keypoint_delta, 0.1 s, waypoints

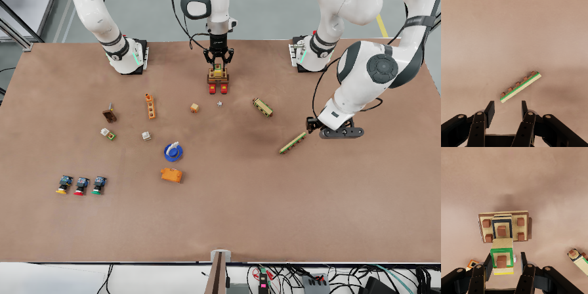R -25 788 689, -1 97 -26, 100 0 -2, 45. L 361 725 323, -1 100 0, -100 -1 -2, 46. Camera 928, -2 94 33, 100 2 0

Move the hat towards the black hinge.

R493460508506502502497501503 L500500499504500501495499501
